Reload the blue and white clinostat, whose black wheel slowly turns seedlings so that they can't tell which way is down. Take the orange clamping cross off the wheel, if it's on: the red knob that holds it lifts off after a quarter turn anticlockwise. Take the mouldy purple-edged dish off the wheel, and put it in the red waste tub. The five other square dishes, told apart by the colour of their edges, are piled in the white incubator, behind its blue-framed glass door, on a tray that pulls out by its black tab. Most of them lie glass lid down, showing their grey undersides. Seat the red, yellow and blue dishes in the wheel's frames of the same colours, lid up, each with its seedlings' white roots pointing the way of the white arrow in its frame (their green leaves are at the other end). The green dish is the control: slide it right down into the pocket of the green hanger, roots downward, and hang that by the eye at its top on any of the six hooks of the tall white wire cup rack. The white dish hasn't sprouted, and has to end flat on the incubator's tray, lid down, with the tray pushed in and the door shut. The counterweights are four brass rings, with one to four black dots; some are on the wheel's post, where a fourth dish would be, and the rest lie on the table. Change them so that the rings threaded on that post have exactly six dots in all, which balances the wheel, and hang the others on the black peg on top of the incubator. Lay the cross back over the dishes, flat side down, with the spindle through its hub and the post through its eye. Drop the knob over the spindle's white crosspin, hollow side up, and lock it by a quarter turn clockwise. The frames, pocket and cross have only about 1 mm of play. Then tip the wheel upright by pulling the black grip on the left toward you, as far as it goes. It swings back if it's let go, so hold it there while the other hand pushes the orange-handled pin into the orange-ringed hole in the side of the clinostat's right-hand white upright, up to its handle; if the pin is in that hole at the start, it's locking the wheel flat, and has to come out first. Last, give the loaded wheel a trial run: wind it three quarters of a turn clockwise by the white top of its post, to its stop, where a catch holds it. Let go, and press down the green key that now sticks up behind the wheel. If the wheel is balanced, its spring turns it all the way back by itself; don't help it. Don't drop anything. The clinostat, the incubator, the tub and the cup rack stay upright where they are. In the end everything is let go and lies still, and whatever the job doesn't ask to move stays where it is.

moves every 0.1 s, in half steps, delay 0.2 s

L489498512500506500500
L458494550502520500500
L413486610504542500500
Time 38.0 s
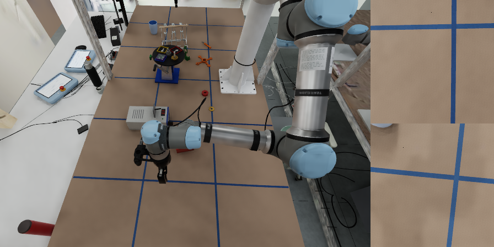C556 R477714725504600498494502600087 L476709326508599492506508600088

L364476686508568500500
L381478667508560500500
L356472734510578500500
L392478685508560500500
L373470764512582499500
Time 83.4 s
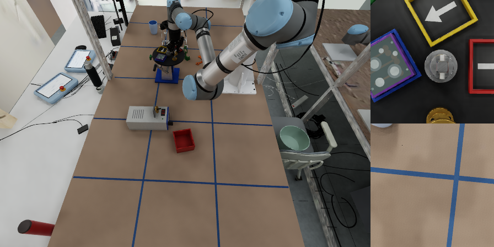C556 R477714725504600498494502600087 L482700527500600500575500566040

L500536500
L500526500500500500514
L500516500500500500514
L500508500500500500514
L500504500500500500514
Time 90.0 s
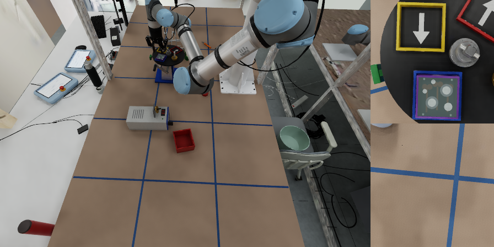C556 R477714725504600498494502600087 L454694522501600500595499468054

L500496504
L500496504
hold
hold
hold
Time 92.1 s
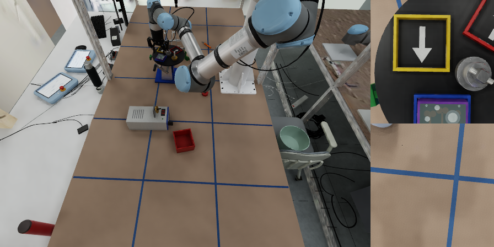C556 R477714725504600498494502600087 L455702529500600500595499468069

L506536508
L504538504
L504532502
L504526500
L504518500500502500460
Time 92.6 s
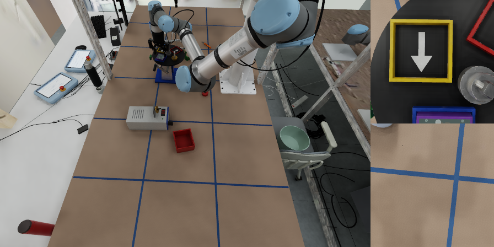C556 R477714725504600498494502600087 L456706531500600500595500468069

L504512500500502500460
L504510500500502500460
L504506500
L504502498500500500460
L504502498500500500460
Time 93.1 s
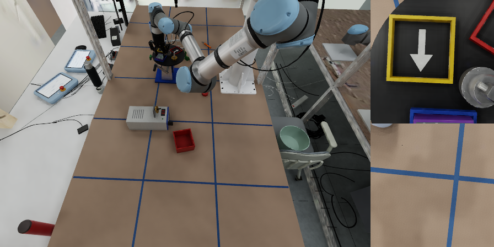C556 R477714725504600498494502600087 L456708531500600500595500467055

L504502496500500500460
L504502498
L504502498
L502502498
L502502498
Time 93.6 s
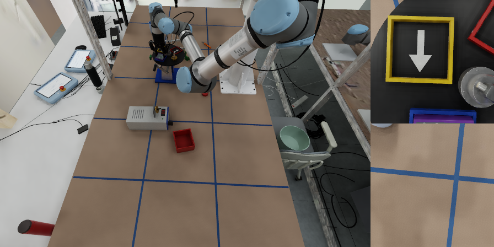C556 R477714725504600498494502600087 L456708531500600501595500467055

L502498498
L502494498
L502490498
L502486498
L502476498
L502466500500500498460
L502460498498498498460
L502462498498498498460
L500458498500500500465
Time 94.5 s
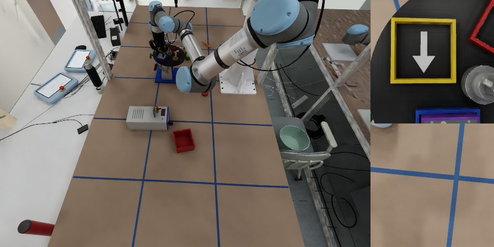C556 R477714725504600498494502600087 L456705531500600500594500467035

L500454498500500500471
L500450498500500500478
L500458496500500500493
L498464500
L498474502
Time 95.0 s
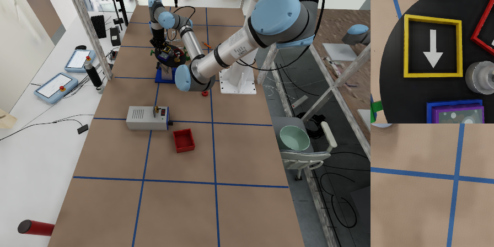C556 R477714725504600498494502600087 L456699530500600500595500467000

L498482502
L498486502
L498490502
L498494500
hold
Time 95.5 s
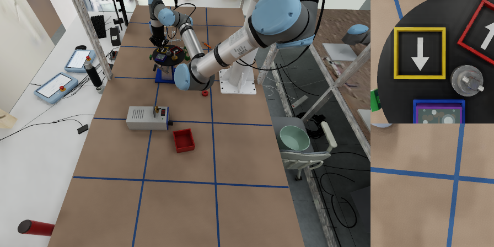C556 R477714725504600498494502600087 L456696530500600500594500467000

hold
hold
hold
hold
L500508500500500500540
L500512500500500500540
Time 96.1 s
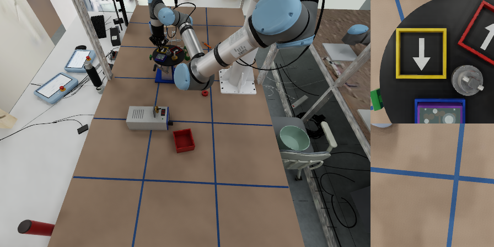C556 R477714725504600498494502600087 L456696530500600500594500467000

L500516500500500500540
L500520500498498500540
L502522500498498498540
L504524500498500498540
L504528500500500498533
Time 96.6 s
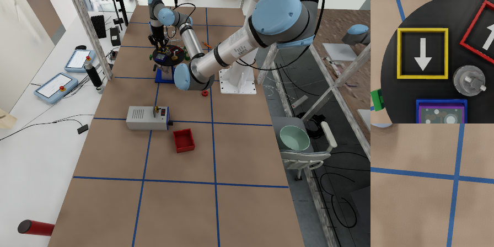C556 R477714725504600498494502600087 L456697531500600500595501467040

L504530500500500500532
L504532500500500500518
L502530500
L502528500
L502528498
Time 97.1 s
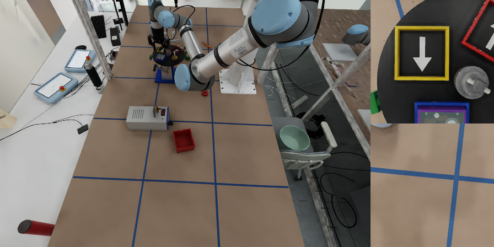C556 R477714725504600498494502600087 L456700531500600501595500467073

L504528498
L504526498
L504526500
L504522500
L502520500
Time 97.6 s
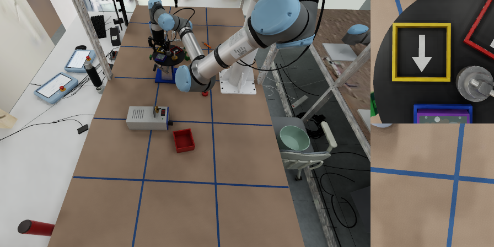C556 R477714725504600498494502600087 L456703531500600501595501468073

L502518500
L502518498
L504518498
L504518498
L504516498
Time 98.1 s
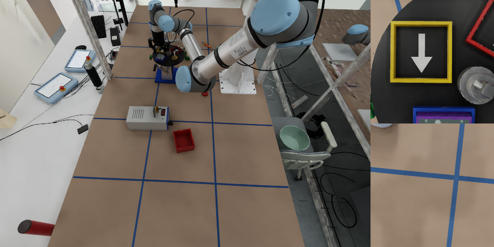C556 R477714725504600498494502600087 L456705531500600501595501468073

L504516500
L504516500
L504516500
L504514500
L504514498
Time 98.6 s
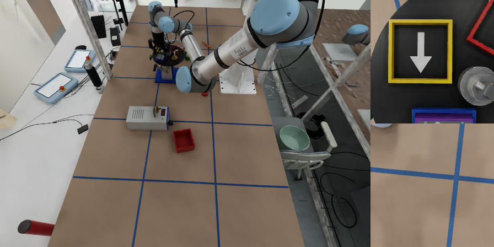C556 R477714725504600498494502600087 L456706531500600501595501468073

L502514498
L502514498
L502514498
L504514500
L504514500
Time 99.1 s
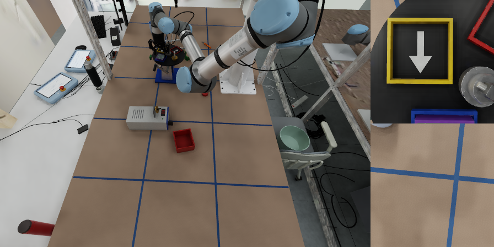C556 R477714725504600498494502600087 L456708531500600501595501468073

L504512500
L504510500
L504508498
L504508498
L502506498
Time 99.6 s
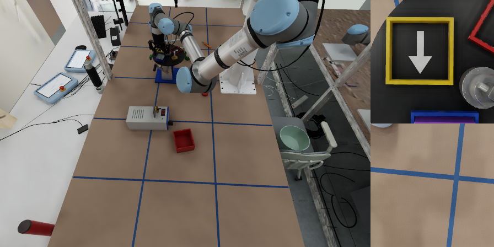C556 R477714725504600498494502600087 L456708531500600501595501468073

L502504500
hold
hold
hold
hold
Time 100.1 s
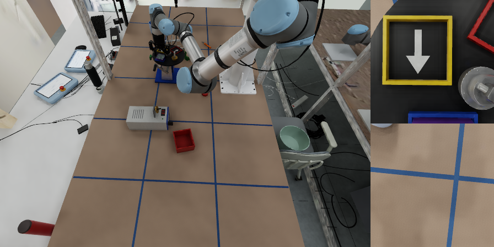C556 R477714725504600498494502600087 L456709531500600500595500468073

hold
L500498500500500500460
L500498500500500500460
L500498500500500500460
hold
L500498500500500500460
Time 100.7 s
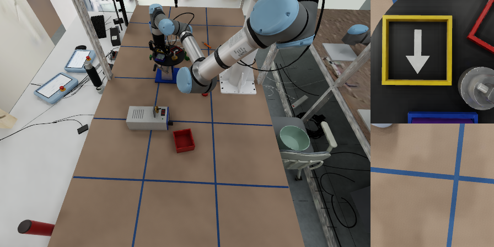C556 R477714725504600498494502600087 L456709530500600500595500468057

L500498500500500500460
L500500500500500500460
L500500500500500500460
hold
hold
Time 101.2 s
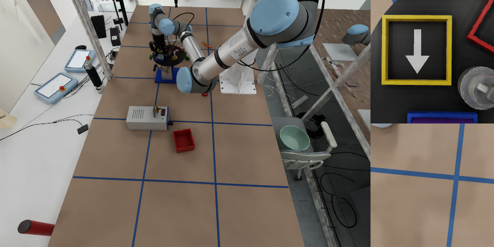C556 R477714725504600498494502600087 L456709530500600500595500468056

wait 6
L500496500
L500492500
L500488500
L498484500
L498474500
L498464500
L498456500
L498460500
L498458500
L498456500
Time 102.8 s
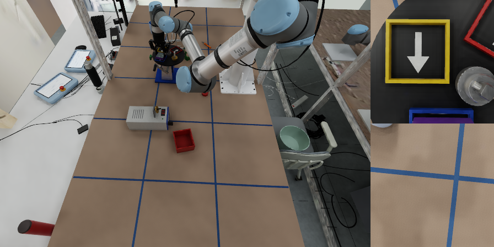C556 R477714725504600498494502600087 L456705530500600500595500467056

L498452500
L498458500
L498468500
L498478500
L498488500
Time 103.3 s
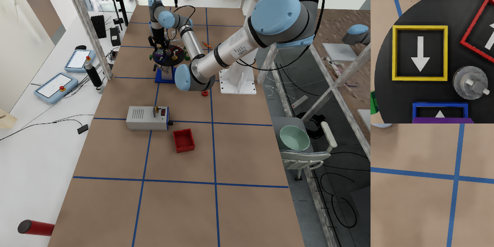C556 R477714725504600498494502600087 L456699531500600500595500467056

L498492500
L500496500
hold
hold
hold
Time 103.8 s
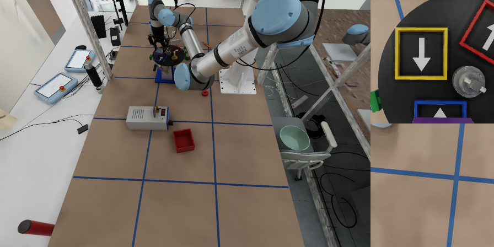C556 R477714725504600498494502600087 L456697531500600500595500468056

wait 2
L502502490500496500490
L506504464502486502490
L517504427506472506490
L529502387508456508490
L546496354512444509490
L559486333514436511490
L567478329516434511490
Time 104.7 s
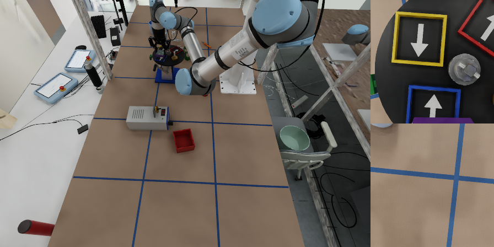C556 R477714725504600498494502600087 L459697522498600503598503480056

L567472343514440509490
L557474375512452507490
L540480416508468504490
L526488449504480502490
L513494473502490502490
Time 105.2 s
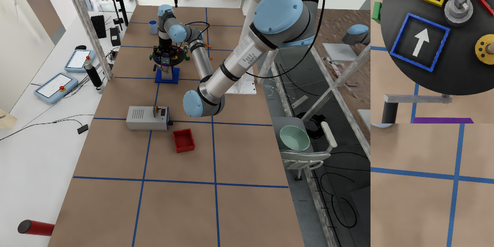C556 R477714725504600498494502600087 L468694499491599508599508511056

L505498486
L502500492
L500500496
hold
hold
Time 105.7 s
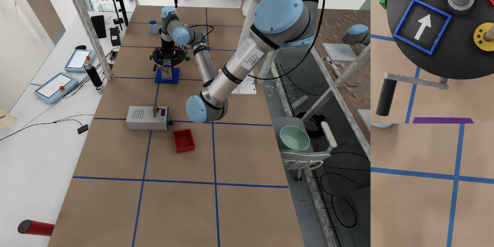C556 R477714725504600498494502600087 L469693496490599509598509515056

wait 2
L500504496500498500490
L501512484500494498490
L503526466502484498490
L504544442502474496490
L506558416502462494490
L511574391502452492490
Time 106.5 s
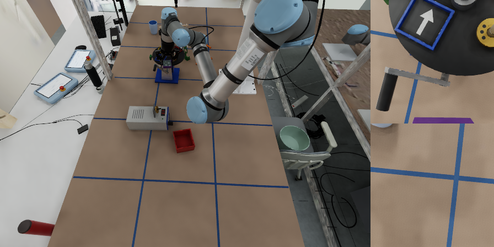C556 R477714725504600498494502600087 L469695493490599509598508519056

L518586367502442492490
L525594345502432490490
L535598326502424490490
L546598310502418490490
L555594297502414490490
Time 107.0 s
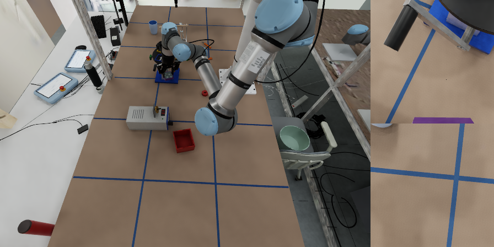C556 R477714725504600498494502600087 L472708474492599507589504546056

L567588289502410490490
L577580285502406490490
L587568284500406490490
L593558286500406490490
L599546294500408492490
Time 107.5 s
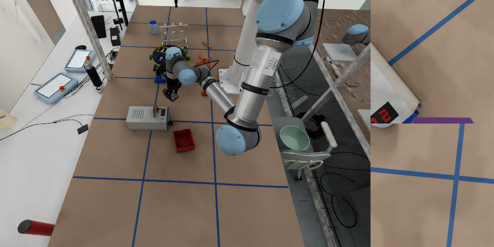C556 R477714725504600498494502600087 L481721443495600504559500581056

L604534303500410492490
L604524315500414492490
L603514331498420494490
L598506350498426494490
L589500370498434494490
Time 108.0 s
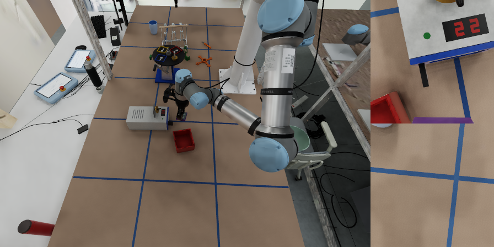C556 R477714725504600498494502600087 L495728413498600502515499599056

L578496393498444496490
L562494415498456496490
L548496440500468498490
L530496463500480498490
L517498479500488498490
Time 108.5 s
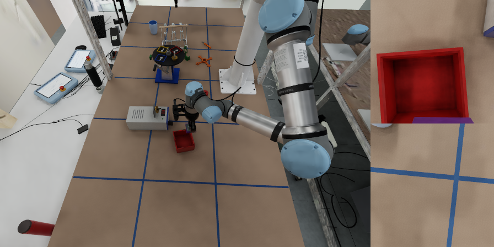C556 R477714725504600498494502600087 L507728395499600500485500599056

L510498490500494498490
L506500496
hold
hold
hold
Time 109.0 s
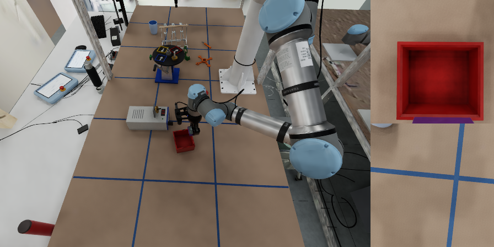C556 R477714725504600498494502600087 L510727393500600500480500598056

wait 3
L490508498
L482516497
L472524495
L474522495
L470524497
L470526495
L466528495
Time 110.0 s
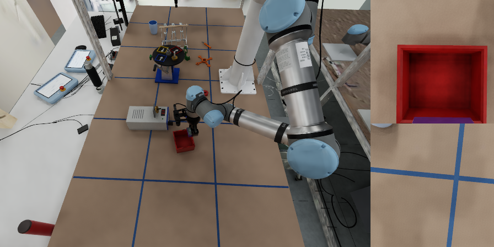C556 R477714725504600498494502600087 L507730392501600500480500598056

L472524495
L470524495
L468526495
L466528495
L472524497
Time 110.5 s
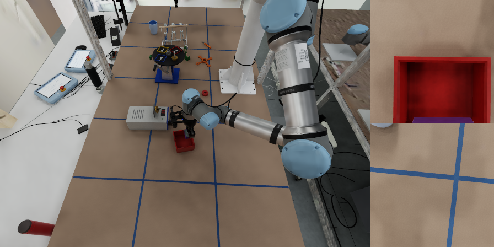C556 R477714725504600498494502600087 L503734391501600500480500598056

L470526495
L468526495
L466530495
L470524495
L478530497
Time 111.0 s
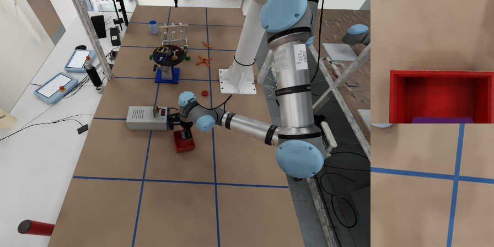C556 R477714725504600498494502600087 L499738391501600500480500598056

L486534499
L492540500
L496534500
L498538502
L498540502
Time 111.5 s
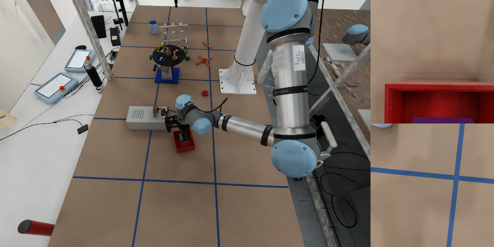C556 R477714725504600498494502600087 L496742390501600500480500598056

L498544502
L498536502
L498538500
L498540500
L498544500
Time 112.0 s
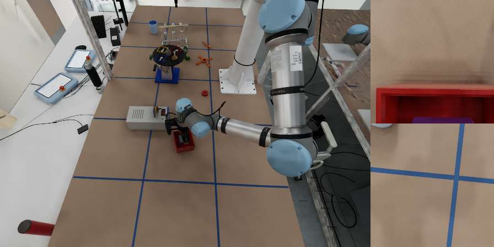C556 R477714725504600498494502600087 L496748390501600500480500598056

L498536502
L498526502
L498516502
L498508502500502502514
L498504502500502502510
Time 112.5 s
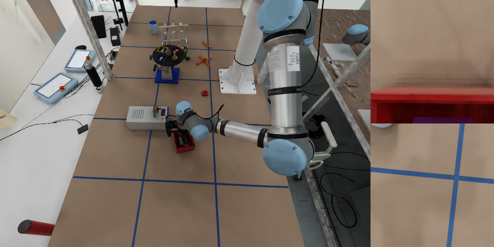C556 R477714725504600498494502600087 L496753390501600500480500598056

L500500500500502502510
L500498500500500500510
L500498500500500500505
hold
hold
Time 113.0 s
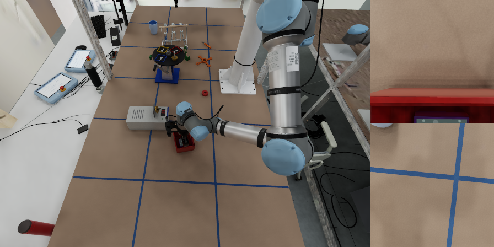C556 R477714725504600498494502600087 L496754391500600500480500598066

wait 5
L500488498
L500476500
L500464500
L500470500
L500466500
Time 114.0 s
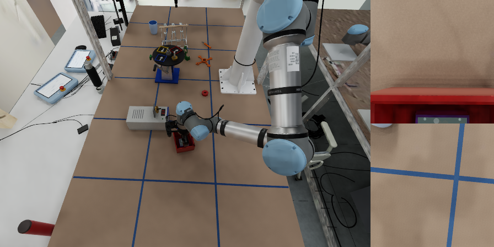C556 R477714725504600498494502600087 L496752390500600500480500598066

L500464500
L500458500
L500466500
L500464500
L500462500
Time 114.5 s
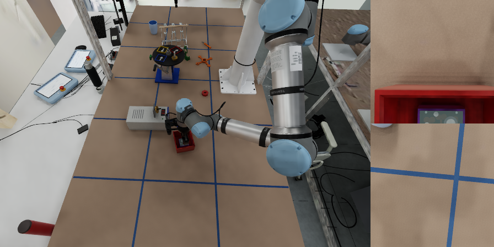C556 R477714725504600498494502600087 L496746390500600500480500598066

L500458500
L500466500
L500476500
L500486500
L500494500
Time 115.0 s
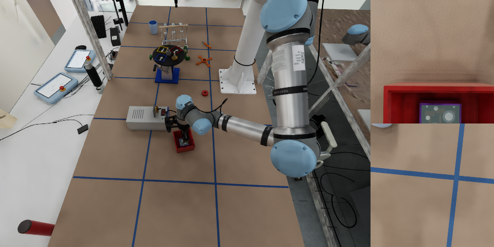C556 R477714725504600498494502600087 L496741390500600500480500598066

hold
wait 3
L482494537500508500500
L445472616500526500500
L414446694500542500500
L423448677500540500500
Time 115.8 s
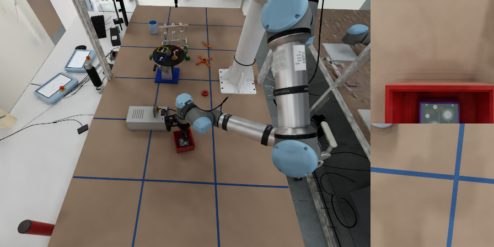C556 R477714725504600498494502600087 L495739392500600500482500598066

L433442673500538500500
L457458618500526500500
L475472575500516500500
L488484543500510500500
L495492522
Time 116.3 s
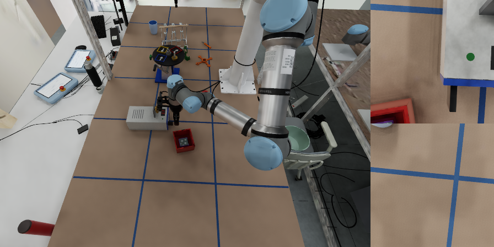C556 R477714725504600498494502600087 L484732416500600500500500600066

L499496512
L498498508
L500500504
hold
hold
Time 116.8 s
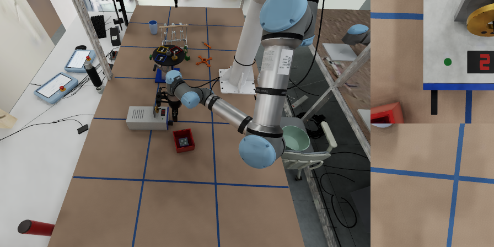C556 R477714725504600498494502600087 L484731419500600500502500600066

hold
hold
L492508496500498500462
L484516495500498500462
L478522493500498500462
L474528491
